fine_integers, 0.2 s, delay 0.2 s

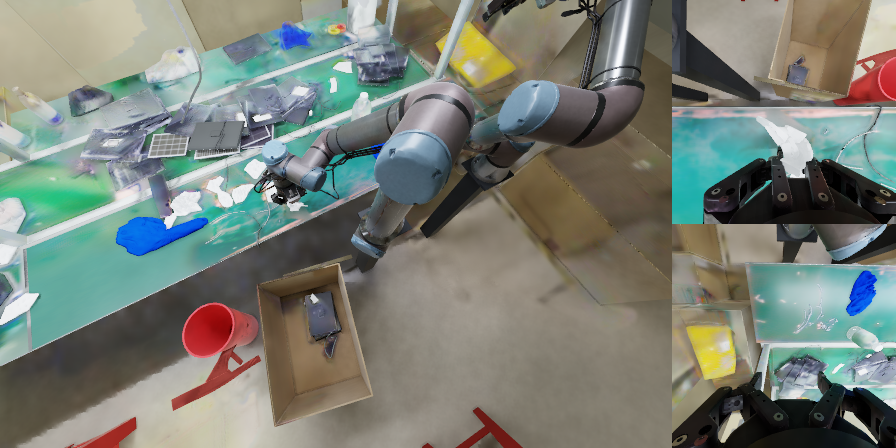R 374 -321 1193, 46 3 -89, -1 100 3, 88. L 230 572 830, -1 0 -100, 0 100 0, 27. Camera -263 629 1728, 34 -17 -93, -46 -89 0
37389,-32105,119333,2,26647,478,8758,23019,57174,82994,-43,-31362,-63,2747

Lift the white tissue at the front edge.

37389,-32105,119334,2,26646,478,8760,23016,57175,84134,-39,-31373,-64,3
